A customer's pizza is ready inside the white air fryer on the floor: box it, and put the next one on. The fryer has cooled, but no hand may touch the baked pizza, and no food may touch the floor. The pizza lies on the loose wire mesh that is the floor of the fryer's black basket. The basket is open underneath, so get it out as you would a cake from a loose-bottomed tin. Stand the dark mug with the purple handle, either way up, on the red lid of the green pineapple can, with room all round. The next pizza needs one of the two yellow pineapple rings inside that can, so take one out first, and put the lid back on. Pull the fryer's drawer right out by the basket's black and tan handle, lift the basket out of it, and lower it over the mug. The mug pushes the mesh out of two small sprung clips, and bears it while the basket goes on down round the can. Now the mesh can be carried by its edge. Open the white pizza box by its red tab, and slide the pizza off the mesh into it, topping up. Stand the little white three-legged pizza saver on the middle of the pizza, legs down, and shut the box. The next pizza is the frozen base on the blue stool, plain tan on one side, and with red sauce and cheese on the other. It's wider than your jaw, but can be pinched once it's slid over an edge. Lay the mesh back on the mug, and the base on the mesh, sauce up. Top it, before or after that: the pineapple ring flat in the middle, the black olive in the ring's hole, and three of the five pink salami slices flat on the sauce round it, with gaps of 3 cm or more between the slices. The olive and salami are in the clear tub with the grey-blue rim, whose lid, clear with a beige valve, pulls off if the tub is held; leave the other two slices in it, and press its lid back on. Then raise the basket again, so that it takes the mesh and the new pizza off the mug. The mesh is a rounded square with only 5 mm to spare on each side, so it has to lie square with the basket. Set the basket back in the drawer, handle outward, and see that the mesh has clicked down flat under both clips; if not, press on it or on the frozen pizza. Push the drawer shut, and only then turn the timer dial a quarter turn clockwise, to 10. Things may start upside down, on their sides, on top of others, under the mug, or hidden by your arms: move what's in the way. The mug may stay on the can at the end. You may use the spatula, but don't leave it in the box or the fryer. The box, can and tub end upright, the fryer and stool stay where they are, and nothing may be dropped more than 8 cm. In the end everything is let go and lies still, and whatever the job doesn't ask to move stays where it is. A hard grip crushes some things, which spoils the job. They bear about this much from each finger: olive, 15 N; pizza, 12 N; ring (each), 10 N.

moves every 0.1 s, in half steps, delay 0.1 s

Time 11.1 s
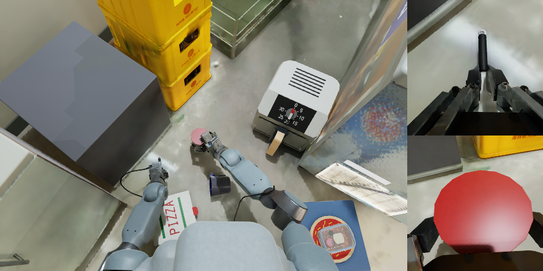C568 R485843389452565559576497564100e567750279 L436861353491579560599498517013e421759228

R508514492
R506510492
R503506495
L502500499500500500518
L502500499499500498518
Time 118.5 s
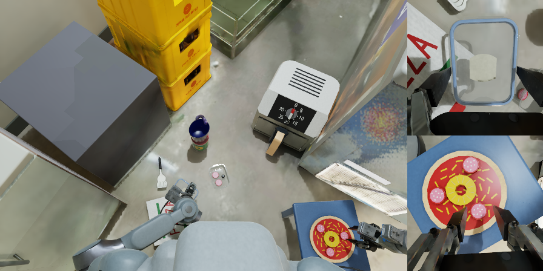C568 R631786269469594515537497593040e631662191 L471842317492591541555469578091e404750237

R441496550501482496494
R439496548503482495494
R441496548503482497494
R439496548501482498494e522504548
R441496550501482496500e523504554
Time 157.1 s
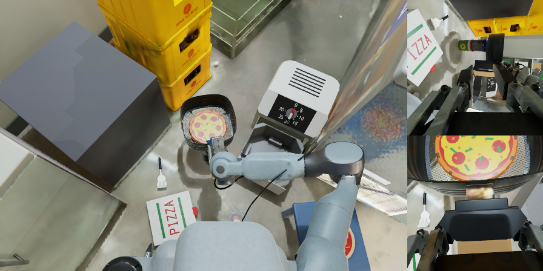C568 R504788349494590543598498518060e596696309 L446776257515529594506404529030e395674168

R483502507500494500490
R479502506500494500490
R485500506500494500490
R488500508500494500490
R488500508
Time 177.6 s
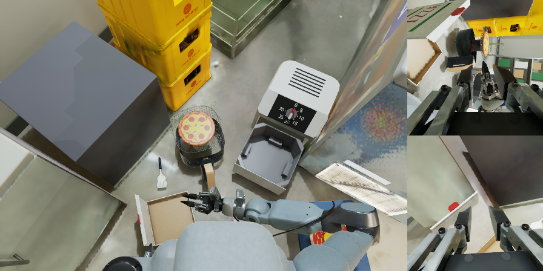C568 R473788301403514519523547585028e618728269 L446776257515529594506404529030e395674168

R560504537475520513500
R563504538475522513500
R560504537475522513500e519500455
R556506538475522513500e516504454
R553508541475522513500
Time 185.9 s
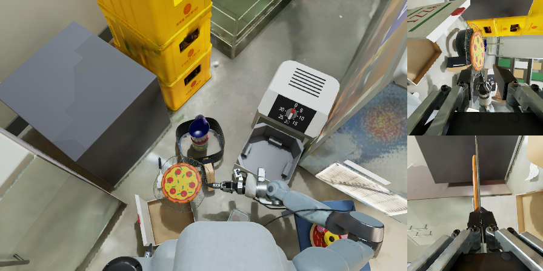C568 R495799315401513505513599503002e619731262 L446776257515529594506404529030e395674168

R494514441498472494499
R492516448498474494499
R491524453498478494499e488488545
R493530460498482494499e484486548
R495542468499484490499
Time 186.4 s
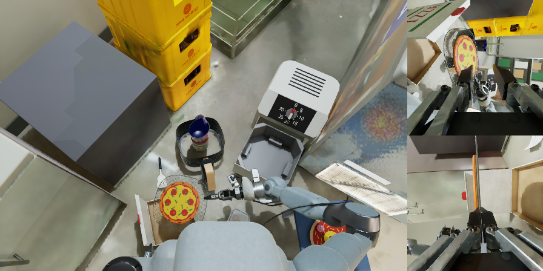C568 R493803301403518482517598506002e617729269 L446776257515529594506404529030e395674168

R493548475499488490499
R492556488501494489499
R492566494501498489499e472510527
R493572496501500489499e468510528
R493572496503498487499
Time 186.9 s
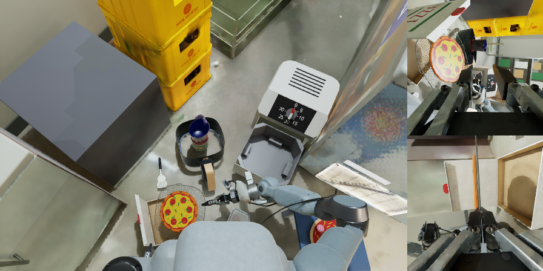C568 R491816296407526475525596508002e611731275 L446776257515529594506404529030e395674168

R498564501503500487499
R502558501503502487499
R510542499501502487499
R512524499501500487499e502486516
R508502500501500489499e512472520
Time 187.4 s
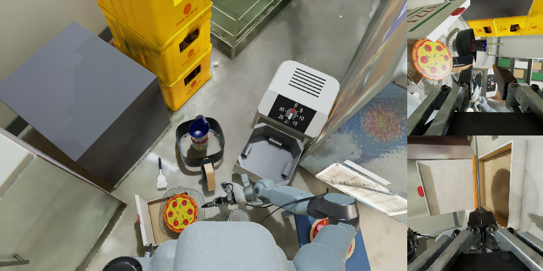C568 R492829296410537476536593511002e607733277 L446776257515529594506404529030e395674168

R504486499503498489499
R499478498501500489499
R497474497502500491499
R493476496502498493499
R488478495502500493499e508472521
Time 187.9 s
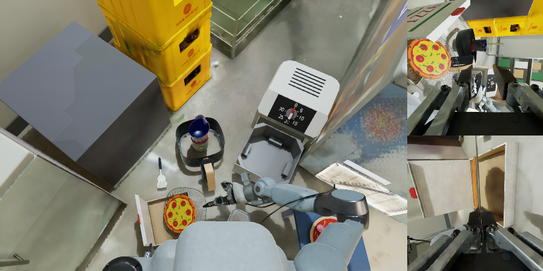C568 R493827297415547477546588513002e611727280 L446776257515529594506404529030e395674168

R486478496502500491499e505470526
R490480493502498491498
R490480494502498491498
R492482494502500491498
R493486496
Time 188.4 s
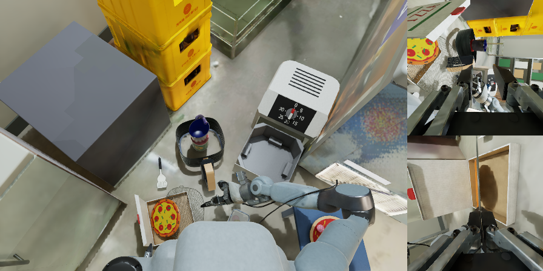C568 R490822296419555478553584515003e613722283 L446776257515529594506404529030e395674168

R497494497e497492511
Re497492511
hold
hold
hold
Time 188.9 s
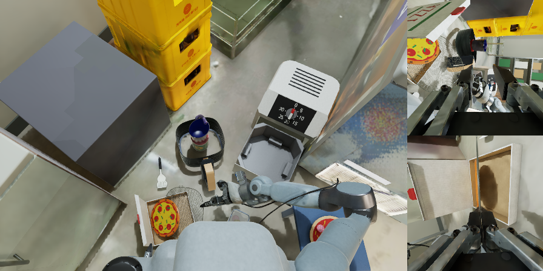C568 R490821296420556479553583515002e614720284 L446776257515529594506404529030e395674168

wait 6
R511502503
R523502506
R531502508
R533502507
R533502505e508478508
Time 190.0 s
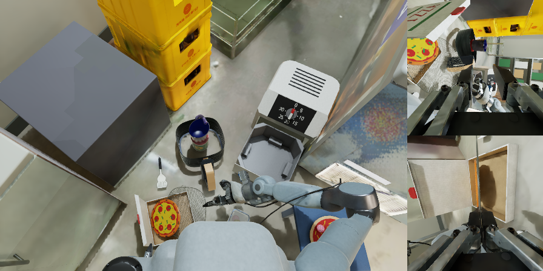C568 R494821296419555479553583515002e615718283 L446776257515529594506404529030e395674168

R533504505499500498498e507478510
R533502505
R533500505501500496498
R532496503500500494498
R532490503503500495498
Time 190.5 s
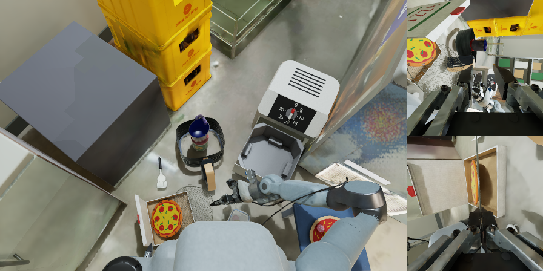C568 R501821297421557478555582515002e618714284 L446776257515529594506404529030e395674168

R532488501503500495498
R532488501500500494498e515468502
R530484502500500494498e514462506
R532482503504500491498
R532478501503500489498
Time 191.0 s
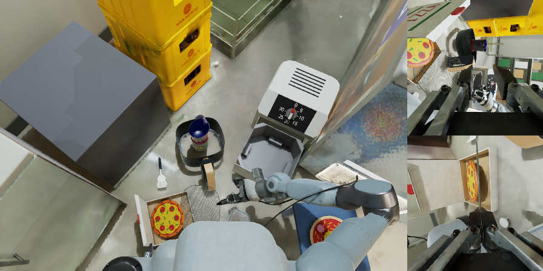C568 R510818298424561479559579516002e622707283 L446776257515529594506404529030e395674168

R525472501502498491498
R524466504502498493498
R524466504502500493498
R521454502501500502498e518456491
R517440501499500511498e518456491
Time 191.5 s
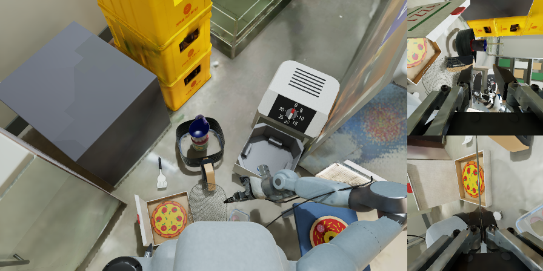C568 R516810299428566480564575517002e628698279 L446776257515529594506404529030e395674168

R521438507497500513498
R519438503496500514498
R511464503498500507498
R505490503
hold
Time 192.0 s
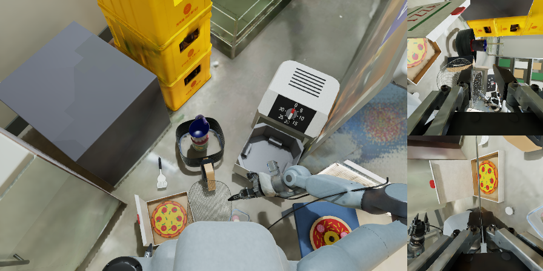C568 R519797300422559479557581515002e632691276 L446776257515529594506404529030e395674168

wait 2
R491494511503510512498
R479488522505520524498
R482494524503524526498
R483494528503524526498
R484498540503526524498
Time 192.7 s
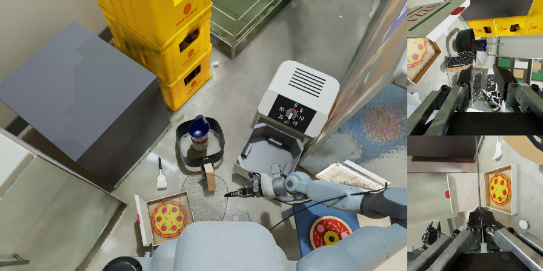C568 R515794304411545492544589512002e632695274 L446776257515529594506404529030e395674168

R484504548504530520498
R487508556503532518498
R487508556502530516498
R487510564504532513498
R486510568504534513498
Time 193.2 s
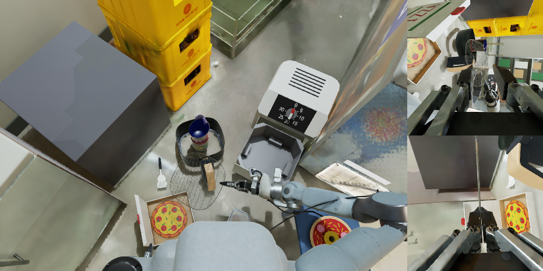C568 R510794319406528519529596505002e629704273 L446776257515529594506404529030e395674168

R491510536502518508498
R494510537502518508498
R493510562503528510498
R491510542500520506498e487538489
R493510541500520508498e484542486
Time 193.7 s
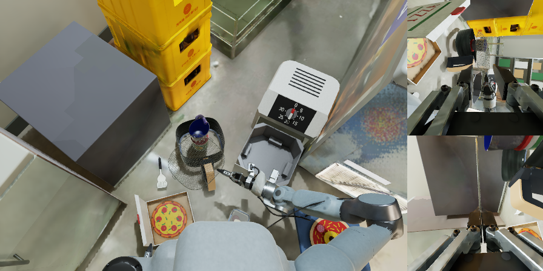C568 R507795332410519540521598501002e625713274 L446776257515529594506404529030e395674168

R495512562503528510498
R492510544502520506498
R492510546502522506498
R495512564503530510498
R491510542502520508498
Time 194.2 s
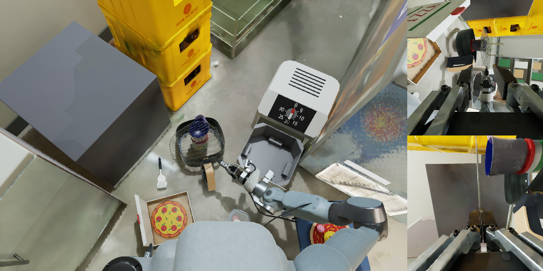C568 R505797346420511559513599499002e619723273 L446776257515529594506404529030e395674168

R494512545502520506498
R495512564502530508498
R490508544502520508498e465550481
R494516539502518506498e463550473
R505526555500526508498
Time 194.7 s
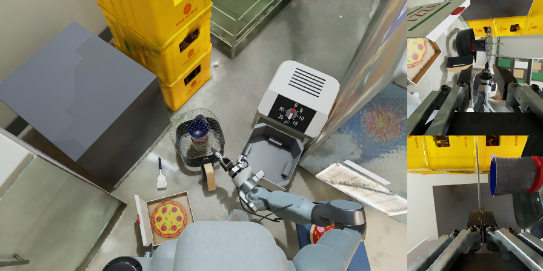C568 R502798358432504574506600500002e610735272 L446776257515529594506404529030e395674168

R496532537500518506498
R502544514500508500498
R510542506e478526479
R506532500e483522478
R507520502
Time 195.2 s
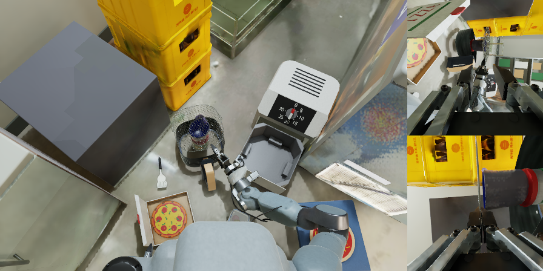C568 R501805364440502580502600500002e601743269 L446776257515529594506404529030e395674168

R504510501
R502502499500500500524
R501502498500500500524
R501502498500500500519
R501504498500500500505
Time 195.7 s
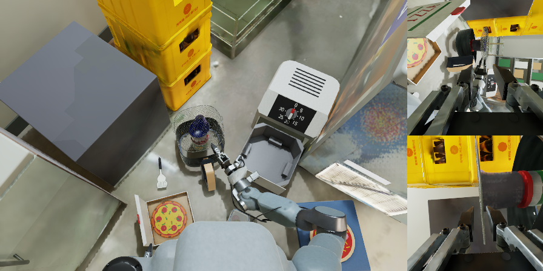C568 R502807365440502580502600500023e600745267 L446776257515529594506404529030e395674168

hold
hold
hold
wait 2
R509500487
R519500472
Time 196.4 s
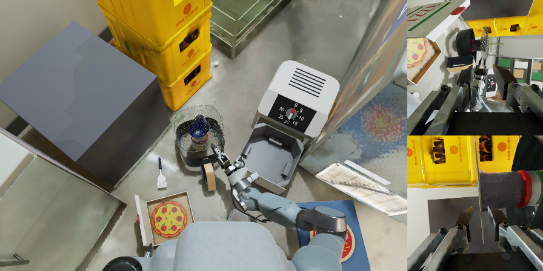C568 R502807364440502580502600500025e600745267 L446776257515529594506404529030e395674168

R526500466
R519498470
R511496478
R511478480
R514464477
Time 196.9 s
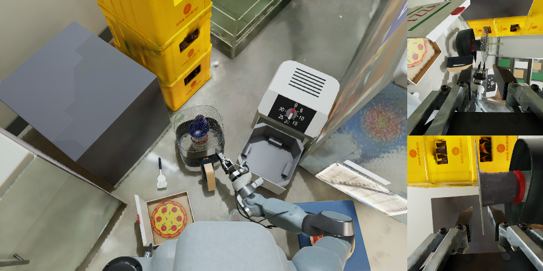C568 R507806358440502580502600500025e605743263 L446776257515529594506404529030e395674168

R508474485e526490480
R498490492e508500485
hold
hold
hold
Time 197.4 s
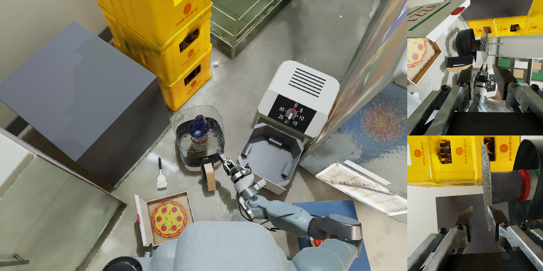C568 R508802355440502580502600500025e609740261 L446776257515529594506404529030e394674168

hold
R514490492502496491525 L525502516502508499500
R526480482505492482525 L551502533503516497500
R532470483509490479517 L561498545505518496500
R516476489505492488500 L542496530504510499500
R520476488505492488500 L544498525503512497500
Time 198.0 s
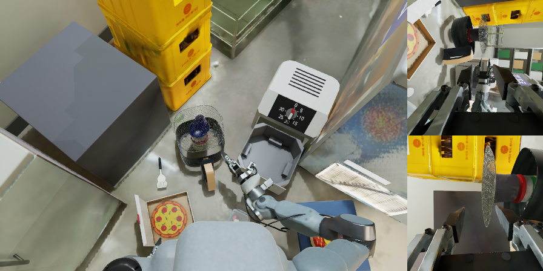C568 R514799352437506577514599503049e617734260 L455777262524527593508404526030e392680171

R524472481507488481500 L558504529503520497500
R534470482509490479500 L562500535505522496500
R530464481509488479500 L564502530505522495500e494538510
R531464477508486477500 L569506524504526493500e497542511
R530468481507490479500 L555506520503520495500
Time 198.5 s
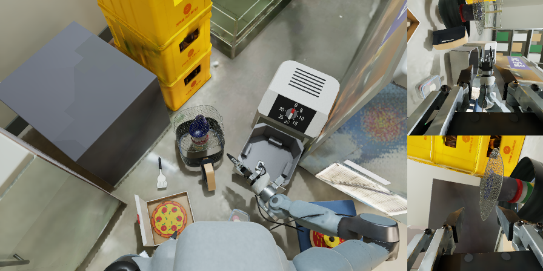C568 R521792347431514571531594512050e627721259 L471778269542524587509403522030e389688174

R528468480507490479500e535448478 L556508515503522497500
R530464475508486477500e536442471 L568508514505528495500
R531466485507490481500 L554508516503522495500
R529466484507490481500 L556510513503522495500
R531464477508486477500 L567510510504528493500
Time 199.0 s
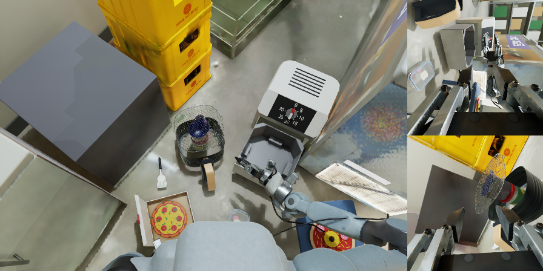C568 R530785342428524565547585522050e636706254 L487780272561519577509402518030e387699180

R531470483507490481500 L553510510503524495500
R528468482507490481500 L553512510503524497500
R532470474508486477500 L567512508503528495500
R533470484507490481500 L553510510503522495500e513552517
R532472481507490481500 L555508510505522495500e518554520
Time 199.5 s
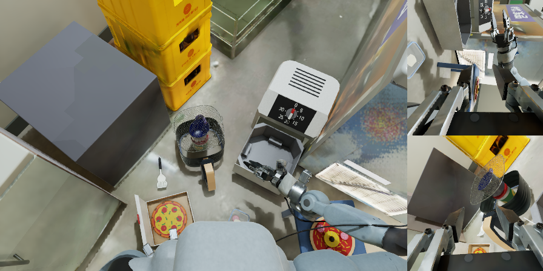C568 R539778336427535559560573533050e641692246 L503782274578514561508401513030e387712187

R537472475508486477500 L565514509502528493500
R534476482507488481500 L553510512503522495500
R534476482508488483500 L553510512505522496500
R540476474509486479500 L567514508502528493500
R536478481507488481500 L554512514503522495500
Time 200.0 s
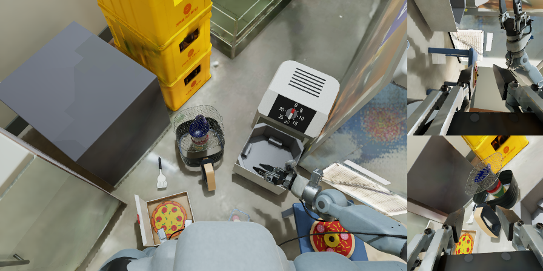C568 R549773330428545552568558545050e643680237 L518785275591508541505401509030e392726195

R536480480506486484500 L553512510503522497500
R544484473507484479500 L565514502503526495500
R544488479505488482500 L556512507505522495500
R537488477506486486500 L557514503503518495500
R544492473505484482500 L565516496501520496500
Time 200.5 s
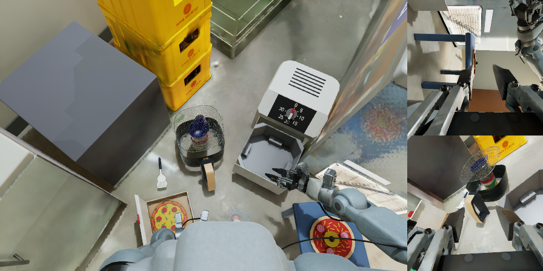C568 R559769323430555545570543557050e643670228 L533788276598503522502400506030e399741207

R549494476505486482500 L565514494501520498500e523540568
R547496476506486484500 L560518491504516499500e519534567
R553502473504484484500 L564518484504514499500
R556504472504484484500 L571518480501514498500
R537502485503492489500 L544512488499510498500e518520543
